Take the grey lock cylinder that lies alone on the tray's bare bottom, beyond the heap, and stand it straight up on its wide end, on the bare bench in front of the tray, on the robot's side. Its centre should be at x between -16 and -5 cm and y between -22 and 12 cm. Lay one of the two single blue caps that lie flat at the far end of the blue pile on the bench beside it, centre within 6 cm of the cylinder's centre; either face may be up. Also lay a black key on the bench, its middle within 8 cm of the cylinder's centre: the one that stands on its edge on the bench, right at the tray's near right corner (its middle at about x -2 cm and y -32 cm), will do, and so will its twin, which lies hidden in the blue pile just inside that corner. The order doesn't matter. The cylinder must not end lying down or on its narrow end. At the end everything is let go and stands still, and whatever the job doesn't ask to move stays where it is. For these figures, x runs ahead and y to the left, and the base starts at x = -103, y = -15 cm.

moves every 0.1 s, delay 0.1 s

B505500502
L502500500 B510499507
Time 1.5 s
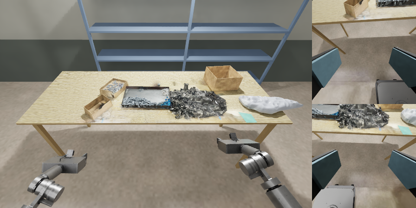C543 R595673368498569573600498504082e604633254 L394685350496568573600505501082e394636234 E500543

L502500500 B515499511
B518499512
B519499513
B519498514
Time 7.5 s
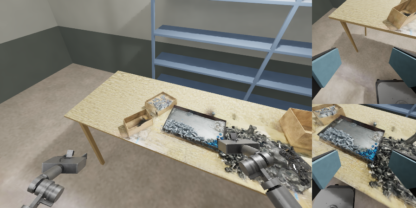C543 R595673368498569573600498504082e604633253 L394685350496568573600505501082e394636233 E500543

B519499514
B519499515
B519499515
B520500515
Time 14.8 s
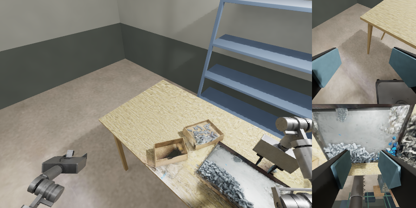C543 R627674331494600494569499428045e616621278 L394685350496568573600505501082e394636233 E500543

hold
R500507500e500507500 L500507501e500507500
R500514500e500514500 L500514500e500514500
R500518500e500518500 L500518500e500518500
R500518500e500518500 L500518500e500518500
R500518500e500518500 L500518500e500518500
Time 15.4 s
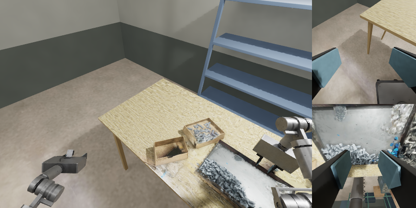C543 R627674331495600494569499428045e616621278 L394685350496568573600505501082e394636233 E500543

R500518500e500518500 L500518500e500518500
R500518500e500518500 L500518500e500518500
R500518500e500518500 L500518500e500518500
R500518500e500518500 L500518500e500518500
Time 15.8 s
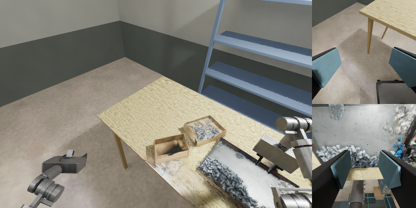C543 R627674331495600494569499428045e616621278 L394685350496568573600505501082e394636233 E500543

R500518500e500518500 L500518500e500518500
R500517500e500518500 L500517500e500518500
R500518500e500518500 L500518500e500518500
R500518500e500518499 L500518500e500517500
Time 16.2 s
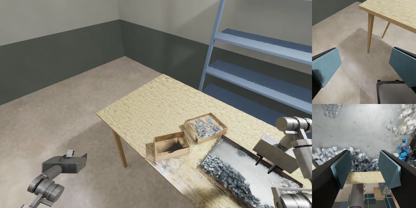C543 R627674331495600494569499428045e616621278 L394685350496569573600505501082e394636233 E500543

R500518499e500518500 L500518500e500518500
R500512500e500512500 L500512500e500512500
R500506500e500506500 L500506500e500506500
R500503500e500503500 L500502500e500503500
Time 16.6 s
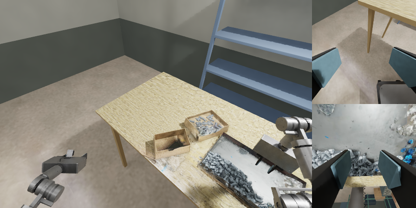C543 R627674331495600494569499428045e616621278 L394685350496568573600505501082e394636233 E500543

R500503500e501504500 L500503500e500504500
R500503500e501504500 L500503500e500505500
R500503500e501505501 L500503500e500506500
R500503500e500505500 L500503500e500505500
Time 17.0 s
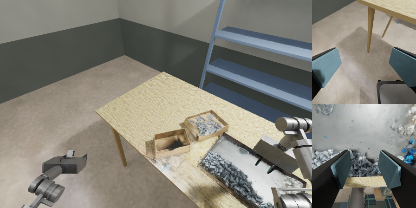C543 R627674331494600494569499428045e616621278 L394686350496569573600505501082e394636233 E500543

R500502500e500504500 L500503500e500504500
R500503500e500504500 L500503500e500505500
R500503500e501505500 L500503500e500506500
R500504500e500504500 L500503500e500505500
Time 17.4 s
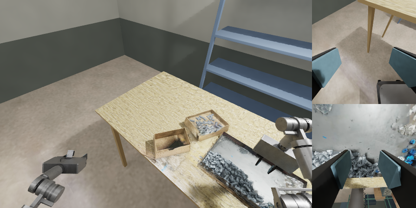C543 R627674331495600494569499428045e616621278 L394686350496569573600505501082e394636233 E500543

R500503500e500504500 L500502500e499504500
R500503500e500504500 L500503500e499505500
R500503500e501505501 L500503500e500506500
R500503500e500504500 L500503500e500504500
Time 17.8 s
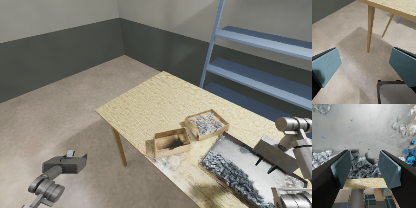C543 R627674331495600494569499428045e616621278 L394686350496569573600505501082e394635233 E500543

R500503500e500503500 L500503500e500503500
R500503500e500504500 L500503500e500504500
Re501504501 Le500504500
Re501504501 Le500504500
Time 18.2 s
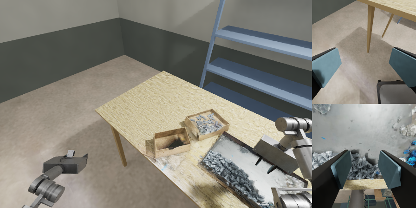C543 R627674331495600494569499428045e616621278 L394686350496568573600505501082e394636233 E500543

Re501504501 Le499504500
Re501504501 Le499504500
Re501504501 Le500504500
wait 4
R499504499500499500477
R498508497500499500477
R497517493500500501491
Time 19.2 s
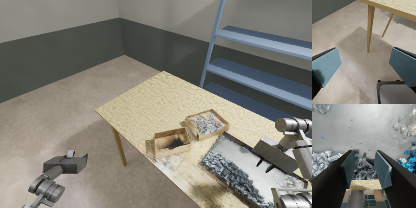C543 R627675331495600494569500428027e616622277 L394686350496568573600505501082e394636233 E500543

R496524491
R495527490
R494528491500499500500
R495523494
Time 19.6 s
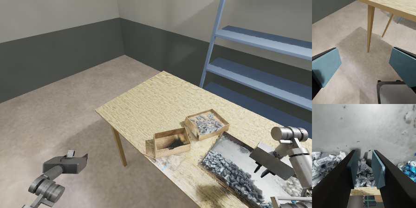C543 R625685328494600495570500428022e615624272 L394686350496568573600505501082e394636233 E500543

R497519497
R498512499
R499507499
R500504500
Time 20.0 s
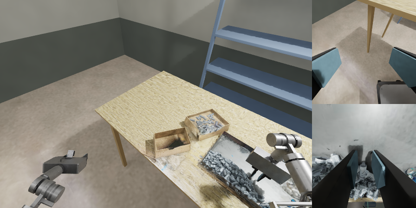C543 R624692327494600495570501428022e614626270 L394686350496568573600505501082e394636233 E500543

hold
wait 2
R499501500
R499502500
R499503499
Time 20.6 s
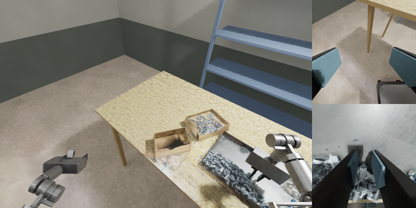C543 R624692327494600495570501429022e614626270 L394686350496568573600505501082e394636233 E500543

R499503499
R499503499
R500503499
R500503499
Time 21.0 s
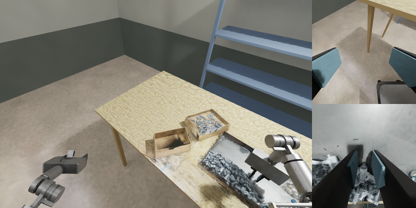C543 R623693327494600495570501429022e613626270 L394686350496568573600505501082e394636233 E500543

R500503499499501499500
R500503499
R499503500
R500502500
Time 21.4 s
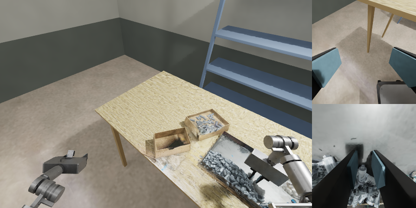C543 R623695326494600494570499428022e613626270 L394686350496568573600505501082e394636233 E500543

R500502500
R500502500
R500502500
R500502500
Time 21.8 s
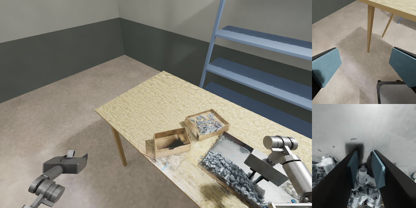C543 R623695326494600494570499428022e613626270 L394686350496568573600505501082e394636233 E500543

R500502500
R500502500
R500502500
R500502500
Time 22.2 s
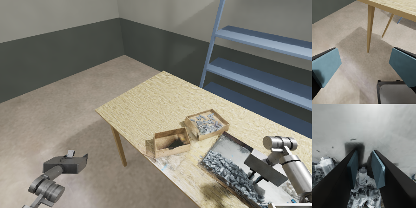C543 R623696326494600494570499428022e613626270 L394686350496568573600505501082e394636233 E500543

R500502500
R500500500
R500500500
R500500499
R500499499
hold
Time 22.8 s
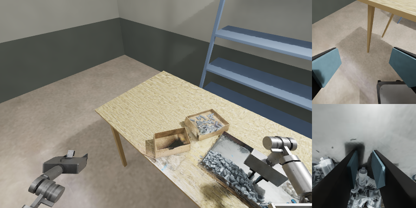C543 R623696326494600494570499428022e613626269 L394686350496568573600505501082e394636233 E500543

hold
hold
R498500500
R496500500
R495500498
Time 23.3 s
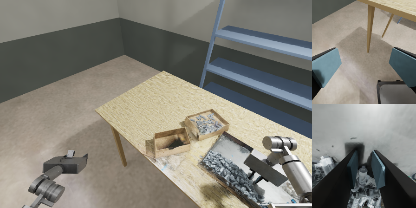C543 R623696326494600494570499428022e612627269 L394686350496568573600505501082e394636233 E500543

R494500496
R495500496
R496500496
R498501498500500500477
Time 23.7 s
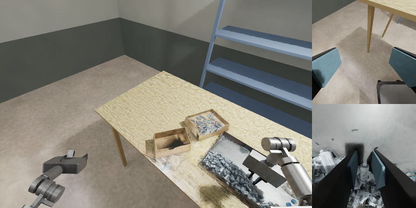C543 R621695325494600494570499428022e611627268 L394686350496568573600505501082e394636233 E500543

R499501500500500500477
R500500500500500500488
R500501500500500500488
R500501500500500500488
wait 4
R501499501
R501498502
R502491501502499498490
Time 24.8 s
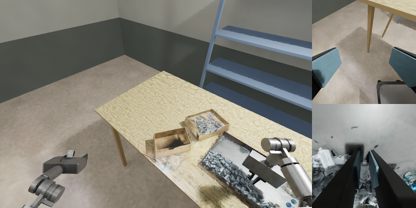C543 R620695324495600494570499428013e611628267 L394686350496568573600505501082e394636233 E500543

R503485501504498496490
R501477499509496492490
R498470496512494489490
R492473489515493487490
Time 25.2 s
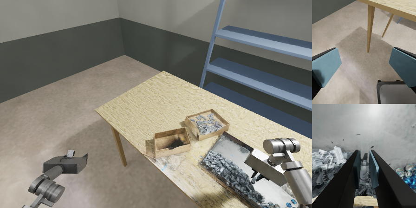C543 R621687325504600504573500431013e610630261 L394686350496568573600505501082e394636233 E500543

R489477485517492486490
R485487478517491486490
R483493475518492486490
R481498471518492487490
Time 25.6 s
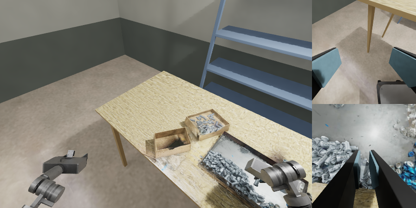C543 R617677319523592532580501441013e606634238 L394686350496568573600505501082e394636233 E500543

R481500471517491488490
R481502470517491488490
R481502470518492488490
R481504469518492489490
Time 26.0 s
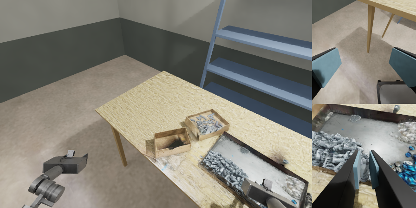C543 R610675309532572561587502451013e604627205 L394686350496568573600505501082e394636233 E500543

R483505470518492490490
R483506471518491490490
R483506472518491490490
R484508475520491490490e519499504
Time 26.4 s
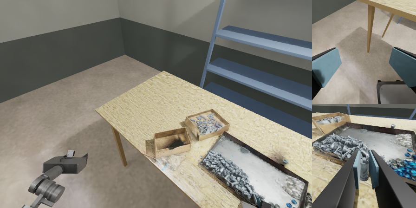C543 R602675298533545583593502462013e605617188 L394686350496568573600505501082e394636233 E500543

R484511478521491491490
R485516482519492492490
R487520485518492493490
R490518490513494495490
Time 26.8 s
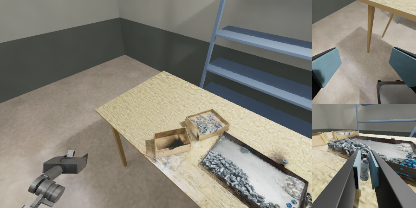C543 R597681288526514596597501474013e608621194 L394686350496568573600505501082e394636233 E500543

R493516495508496497490
R496510498504498499490
R498506501
R499502501
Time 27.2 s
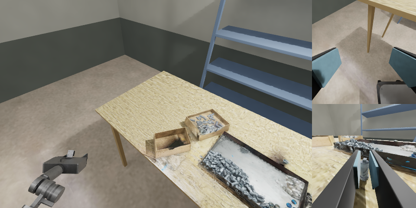C543 R594686285521503598598500479013e603627204 L394686350496568573600505501082e394636233 E500543

hold
hold
hold
R500502500
R500503500
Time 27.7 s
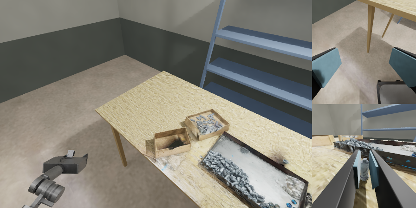C543 R594687285521503598598500479013e602627205 L394686350496568573600505501082e394636233 E500543

R500503500
R500502500
R500502500
R500503500
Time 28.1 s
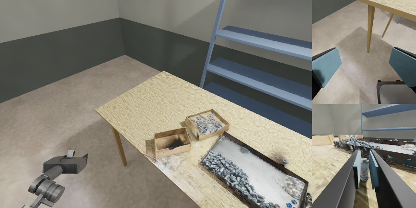C543 R594688285521503598598500479013e601628206 L394686350496568573600505501082e394636233 E500543

R500503500
R500503501
R500503500
R500500500
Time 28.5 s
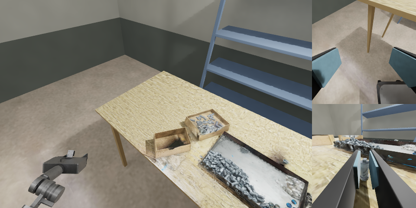C543 R594688285521502598598500479013e601629207 L394686350496568573600505501082e394636233 E500543

hold
hold
hold
hold
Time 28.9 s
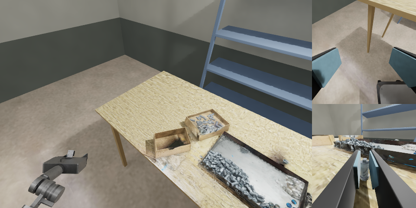C543 R594688286521502598598500479013e601629207 L394686350496568573600505501082e394636233 E500543

R501501500500500500520
R500501500500500500520
R500501500500500500515
hold
hold
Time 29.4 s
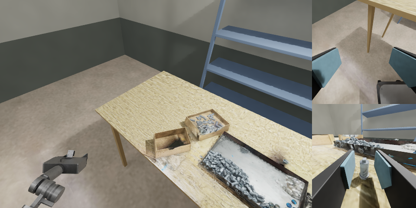C543 R594688285521503598598500479032e601628207 L394686350496568573600505501082e394636233 E500543

hold
R499499497
R499499495
R498498489
R497496485499501501500
R502496484495503504500
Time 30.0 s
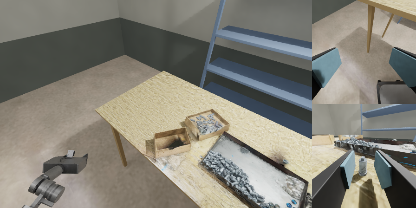C543 R594687282521503598598500479032e601627204 L394686350496568573600505501082e394636233 E500543

R507497484491505506500
R514497486486508510484
R518498489483511513484
R520497491482512514494
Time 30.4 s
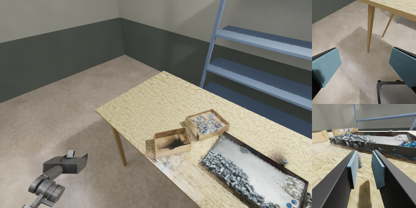C543 R597687277529522593595508469019e605619191 L394686350496568573600505501082e394636233 E500543

R521497492482512515500
R522497492482512516500
R521498492481512515500
R520497492481512515500
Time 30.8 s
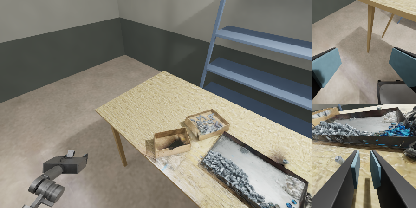C543 R606686274536555576585514449016e607608178 L394686350496568573600505501082e394636233 E500543

R520497492482513516500e485494492
R519496493482513516500e502506505
R518497495482512515500
R518497497483511515500
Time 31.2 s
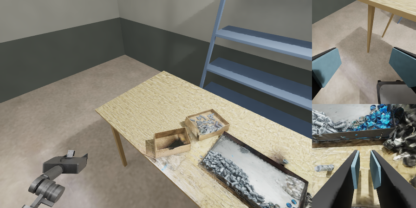C543 R616686269533582547569513429016e604606177 L394686350496568573600505501082e394636233 E500543

R519496498483510515500
R521498499485509512500
R522500499487508511500
R521503498490507508500
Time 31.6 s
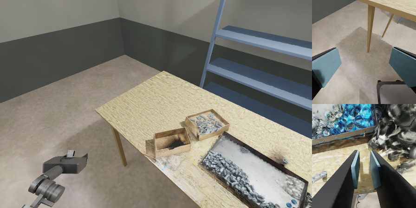C543 R624686266520596519555505417016e616616189 L394686350496568573600505501082e394636233 E500543

R520504499493505505500
R513504498495503504500
R509502500497502502500
R504501500
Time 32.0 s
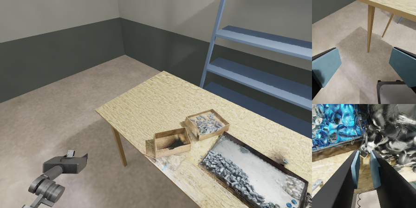C543 R630687266513599508549501413016e623618197 L394686350496568573600505501082e394636233 E500543

hold
hold
hold
R500503500
R500506500500501500500
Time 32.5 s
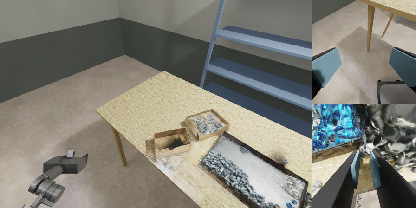C543 R631687266512599507549500413016e624618198 L394686350496568573600505501082e394636233 E500543

R501508500
R502510500500502500500
R502510501
R502509501
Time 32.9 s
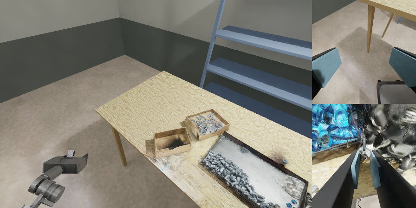C543 R631691266513599507548500412016e624619198 L394686350496568573600505501082e394636233 E500543

R503508501
R503507502
R502506502
R501505501
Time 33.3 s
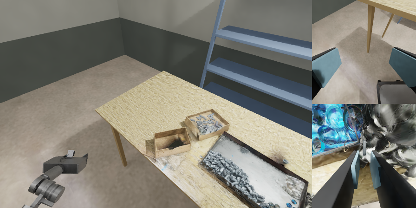C543 R633694266513599507547500412016e623619198 L394686350496568573600505501082e394636233 E500543

R501502500500500500484
R501501500500500500484
hold
hold
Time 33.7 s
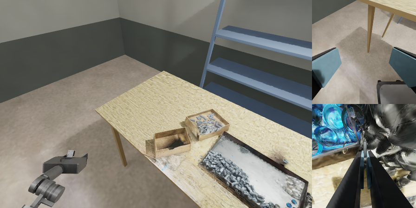C543 R633695266513599507547500412003e623619198 L394686350496568573600505501082e394636233 E500543

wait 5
R498499499
R497498498
R493496496
R489494495
R483490493501500501498
R478487492502500501498
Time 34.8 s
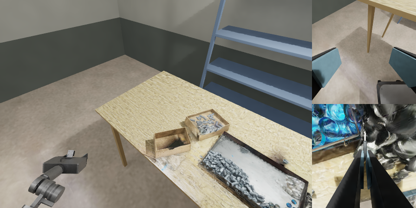C543 R630692265513599507547500412003e621619196 L394686350496568573600505501082e394636233 E500543

R471489495506500503498
R465491499510500506498
R458495504515499509498
R455499507519500510498
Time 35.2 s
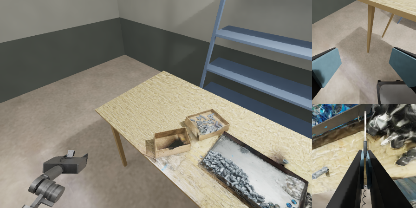C543 R617688264506598520547515413003e614615187 L394686350496568573600505501082e394636233 E500543

R457503506518501510498
R460505505517501510498
R470509505514500508498
R478513504510500506498
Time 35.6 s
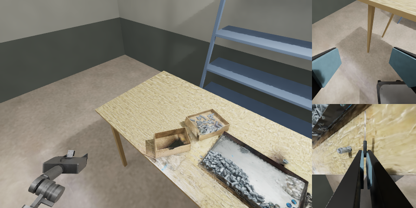C543 R599688269492588546542545421003e602606175 L394686350496568573600505501082e394636233 E500543

R487512504506500503498
R494512502503500502498
R498508501
R500505500
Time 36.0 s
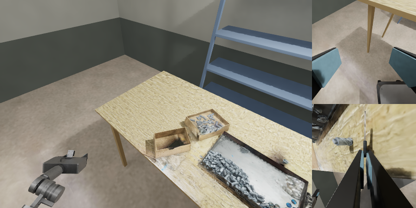C543 R593693270487584553540554426003e600604174 L394686350496568573600505501082e394636233 E500543

R500502500500500500517
R500501500500500500517
R500501500500500500510
hold
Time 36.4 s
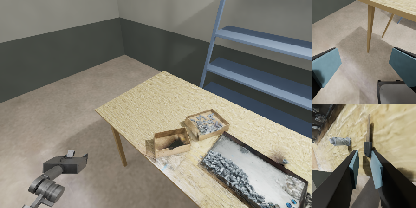C543 R593694270487584553540554426019e600605174 L394686350496568573600505501082e394636233 E500543

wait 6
R500498499
R501495497
R502490494
R502486491
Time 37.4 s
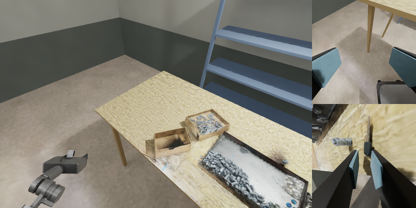C543 R594692269487583554539554426019e600604173 L394686350496568573600505501082e394636233 E500543

R508483494497505501500
R515481498495509501500
R524481510494515503505
R530484518491521504505
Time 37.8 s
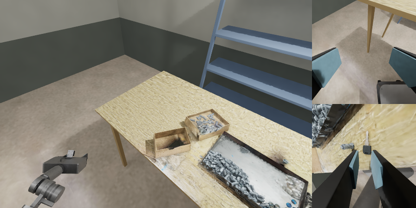C543 R599685267491587549531549419020e600603173 L394686350496568573600505501082e394636233 E500543

R535487528491524504500
R539490532491525505500e520548551
R543494534491524505500e529546562
R545498536490523504500
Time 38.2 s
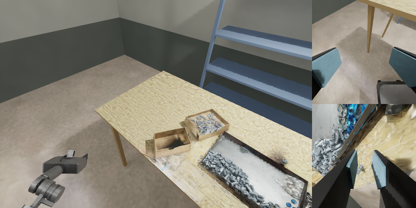C543 R614681277500594535495535407023e604618190 L394686350496568573600505501082e394636233 E500543

R545500536490524504500
R546500537491524504500
R546501536491524504500
R547501536490524504500
